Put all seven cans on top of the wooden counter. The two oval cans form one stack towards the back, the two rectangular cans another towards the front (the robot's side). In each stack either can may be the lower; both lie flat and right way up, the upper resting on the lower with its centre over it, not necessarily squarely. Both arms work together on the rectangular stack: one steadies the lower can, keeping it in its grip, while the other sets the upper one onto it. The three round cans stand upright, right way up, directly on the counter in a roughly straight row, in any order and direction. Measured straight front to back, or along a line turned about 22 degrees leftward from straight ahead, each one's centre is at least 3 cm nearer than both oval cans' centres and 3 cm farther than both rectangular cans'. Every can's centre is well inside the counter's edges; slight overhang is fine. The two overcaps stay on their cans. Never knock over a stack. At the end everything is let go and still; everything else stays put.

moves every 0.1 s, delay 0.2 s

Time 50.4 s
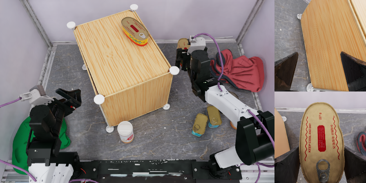C560 R547682405492525597600501508069 L428677351496520598582445515084

R463451508494483498490
R457458505493482498490
R449464500493481497490
R443464497493480498490
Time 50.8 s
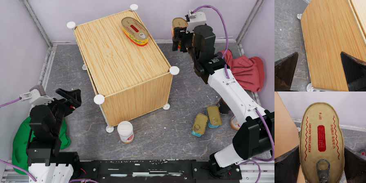C560 R539658411480522596598501520069 L428677351496520598582445515084

R445473493494482498490
R449481491494484498490
R454490490494486498490
R470499492495490498490
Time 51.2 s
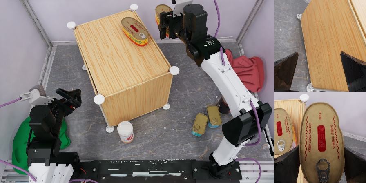C560 R522643412465524591593500536069 L428677351496520598582445515084

R469501495496490499490
R466502495497490499490
R465497497498491500490
R461498501499490501490
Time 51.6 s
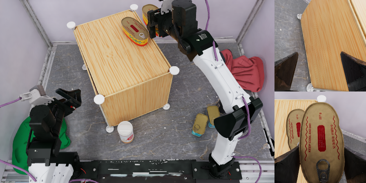C560 R511641410457528586590500544069 L428677351496520598582445515084

R466502503499491500490
R473503506499493500490
R483504504499495500490
R487506504499496500490
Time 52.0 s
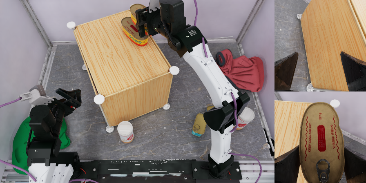C560 R500641411451528583586500551069 L428677351496520598582445515084

R489504503500496501490
R489501505501497502490
R488500505501497502490
R489498504501497502490
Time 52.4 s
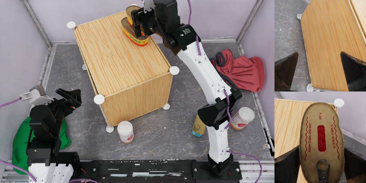C560 R497644413451531582586500552069 L428677351496520598582445515084

R490498504502497502490
R492500503501497502490
R493501503501497502490
R493501503501497502490
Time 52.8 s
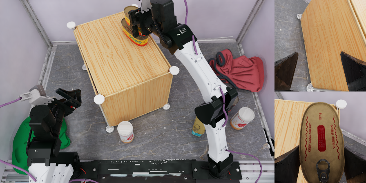C560 R495646415450531581585500552069 L428677351496520598582445515084

R493501503501497502490
R494499502502497502490
R494497502502497503490
R495497502502497502490
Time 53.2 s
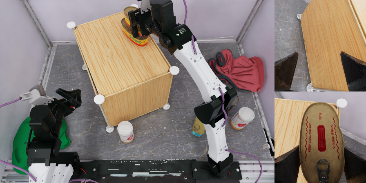C560 R495647416450531581585500552069 L428677351496520598582445515084

R496500501
R499502501
R500503501
R502502500
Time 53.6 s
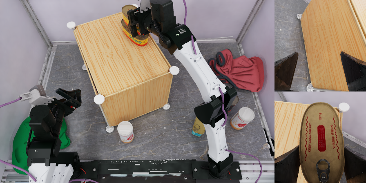C560 R493645416447528580584500555069 L428677351496520598582445515084

R502499500
R503499500
R503499500
R502499500
R502499500
hold
R502499500
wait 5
R501501500
R500503500
R500505501
R499507501
R500503501
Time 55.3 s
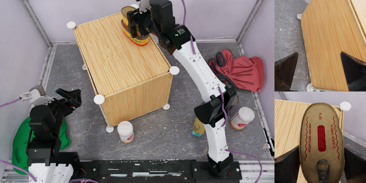C560 R492647416447530580583500555069 L428677351496520598582445515084

R500501500
R502502498
R502502496
R503502496
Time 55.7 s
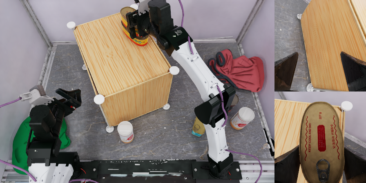C560 R491649418447528580583500555069 L428677351496520598582445515084

R503502495
R504502495498501500516
R503502495498501500516
R504502494498501500515
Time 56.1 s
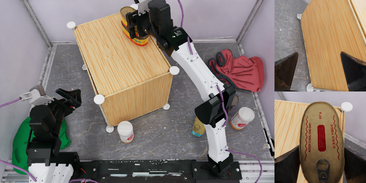C560 R491649418447527580583500555070 L428677351496520598582445515084

R504505494497500499500
R504508495496500498500
R502509497496500498500
R500512498496500498500
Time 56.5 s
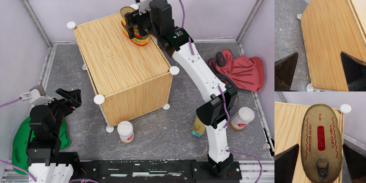C560 R491647417446525581583500555084 L428677351496520598582445515084

R500511498496500498500
R500509499497500499500
R500508500
R500505501
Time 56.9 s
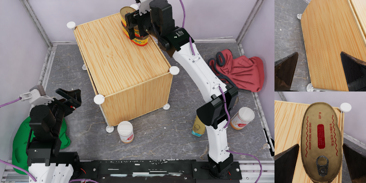C560 R492648417447527580583500555084 L428677351496520598582445515084

R499504501
R499502501
R499502501
R499502501
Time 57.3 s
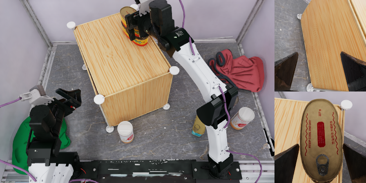C560 R492649416447528580583500555084 L428677351496520598582445515084

R499502501
hold
hold
hold
R502494498
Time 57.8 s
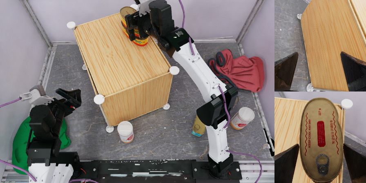C560 R492650416447529580583501555084 L428677351496520598582445515084

R504488494
R507483489
R510479484
R514472479502501500500
R517465474503501501500
R522463466504502500500
R527467462504503499500
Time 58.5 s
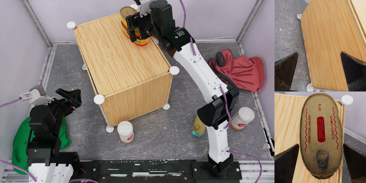C560 R494649414447531579583501555084 L428677351496520598582445515084

R522477468503503498500
R518484465503503497500
R515491462503503496500
R514499457503504494500
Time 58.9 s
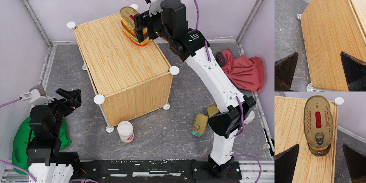C560 R501639404449528582585500553084 L428677351496520598582445515084

R511493467504503496500
R508491468507503497500
R505496468507503498500
R502509462505503497500
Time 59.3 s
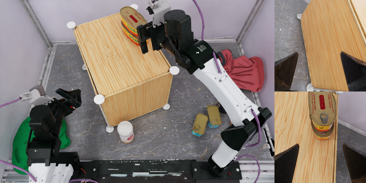C560 R505640392452530582586497551084 L428677351496520598582445515084

R500505469505502498500
R499502471506503500500
R499503472506503501500
R496511467505503500500
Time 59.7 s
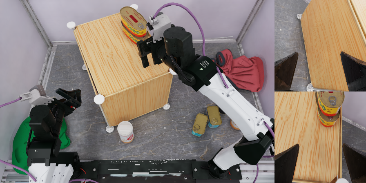C560 R505644380453531583586494551084 L428677351496520598582445515084

R496507473505502501500
R495507474505503503500
R496509475504503504500
R494516469503503503500
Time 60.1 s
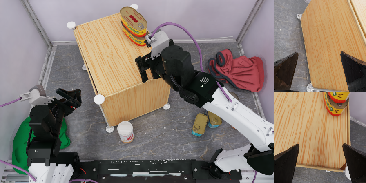C560 R504649369453529583585490551084 L428677351496520598582445515084

R494511475503502503500
R494511476503503504500
R494513476503503504500
R493519471503502504500
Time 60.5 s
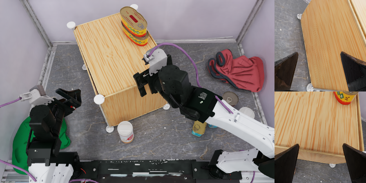C560 R502655359452528583585490552084 L428677351496520598582445515084

R493515476502502504500
R494514478502502505500
R494515478502502505500
R492522472502501505500
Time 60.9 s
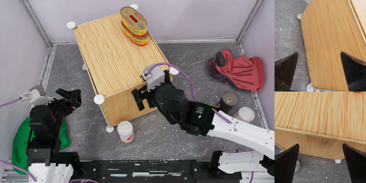C560 R500663350450527582584490554084 L428677351496520598582445515084

R493518477502501504500
R493517478502502505500
R493518479502502505500
R492524474502501505500
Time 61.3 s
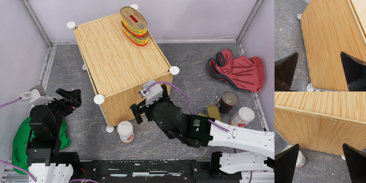C560 R498670341448526581582492556084 L428677351496520598582445515084

R493519479501501505500
R493520480501501505500
R493520481501501506500
R491528476501500505500
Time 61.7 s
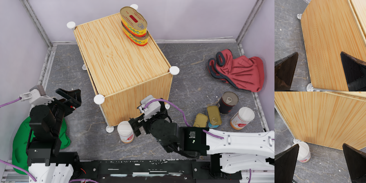C560 R496679333445524580581493558084 L428677351496520598582445515084

R492524480501500504500
R491525482501501504500
R490528483500501504500
R489535481500500504500
